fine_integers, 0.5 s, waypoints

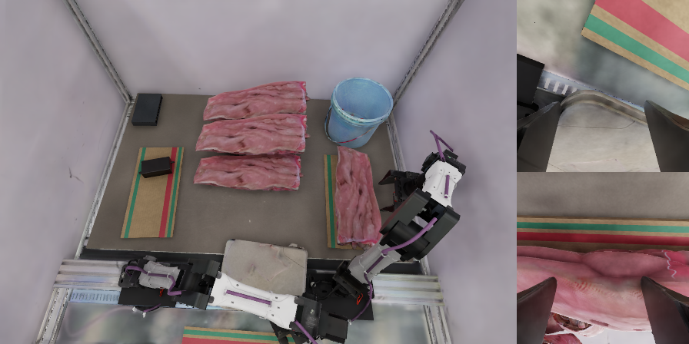R 276 -454 95, 9 15 -99, -99 7 -8, 91. L -100 -151 41, -17 -7 -98, -49 87 2, 91. Camera -110 -48 968, 47 2 -88, 4 -100 0
27616,-45402,9514,-20383,21687,702,9052,-9970,-15075,4104,7495,-28656,372,9068

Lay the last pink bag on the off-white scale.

27625,-45408,9524,-20383,21686,696,9115,-10158,-15428,3342,7430,-28454,545,9120
